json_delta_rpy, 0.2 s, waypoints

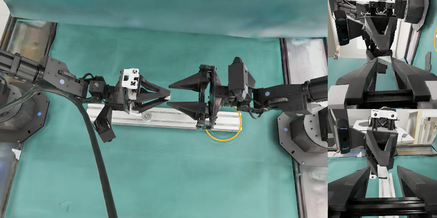R 7 -28 241, 1 100 -2, 100 -1 0, 39. L 5 -10 238, 1 -100 0, -10 0 -99, 18. Camera -227 -21 778, 34 2 -94, 8 -100 1

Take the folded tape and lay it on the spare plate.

{"right": {"position": {"x": -0.1, "y": 1.2, "z": -2.1}, "rotation": {"roll": 0.2, "pitch": -0.6, "yaw": 0.3}, "grip": 0.58}, "left": {"position": {"x": 0.1, "y": 0.0, "z": 0.1}, "rotation": {"roll": -0.2, "pitch": 0.0, "yaw": 0.0}, "grip": 0.00}}
